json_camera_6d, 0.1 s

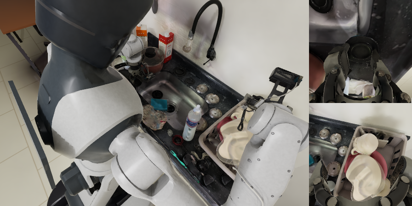R 388 3 564, 46 -22 86, 82 47 -32, 121. L -113 -137 995, 0 59 81, -72 56 -41, 36. Camera 777, 1 -59 -81
{"right": {"position": [0.388, 0.003, 0.564], "rotation": [0.331, -0.855, -0.400, 0.822, 0.469, -0.324], "gripper": 0.121}, "left": {"position": [-0.113, -0.137, 0.995], "rotation": [0.693, 0.584, -0.423, -0.721, 0.557, -0.411], "gripper": 0.036}}

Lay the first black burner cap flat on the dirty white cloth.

{"right": {"position": [0.388, 0.003, 0.564], "rotation": [0.331, -0.855, -0.400, 0.822, 0.469, -0.324], "gripper": 0.121}, "left": {"position": [-0.099, -0.110, 0.974], "rotation": [0.669, 0.598, -0.441, -0.743, 0.541, -0.393], "gripper": 0.000}}
